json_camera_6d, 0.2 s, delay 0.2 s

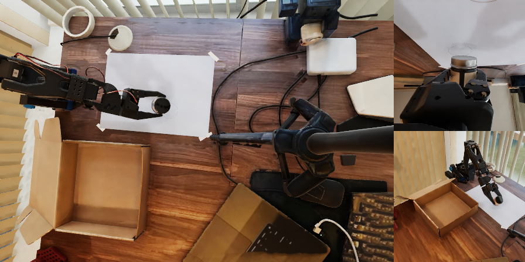R -92 -56 593, 83 20 52, 22 -97 1, 38. Camera 609, -15 -6 -99
{"arm": {"position": [-0.092, -0.056, 0.593], "rotation": [-0.504, -0.109, 0.857, 0.225, -0.974, 0.008], "gripper": 0.038}}

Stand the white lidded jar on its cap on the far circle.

{"arm": {"position": [-0.082, -0.051, 0.595], "rotation": [-0.243, -0.050, 0.969, 0.232, -0.973, 0.009], "gripper": 0.027}}
